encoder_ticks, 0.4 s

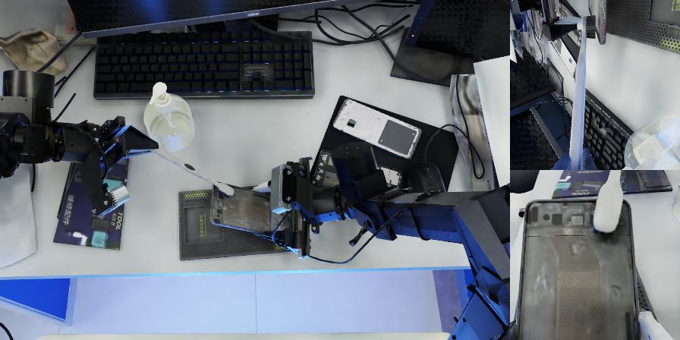R joints 24 103 38 19 -53 -42, 270 -32 52, 4 90 -44, 100 -5 -2, 74. L joints -4 87 64 -39 52 159, 333 143 178, 19 -81 -55, 2 57 -82, 7. Camera -2 -4 866, 39 -2 -92, -1 -100 1
2326,3216,2484,2260,1446,1575,74,2002,3037,2773,1606,2638,3858,7

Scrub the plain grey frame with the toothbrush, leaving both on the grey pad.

2325,3233,2482,2274,1446,1577,33,2004,3041,2766,1620,2639,3861,0
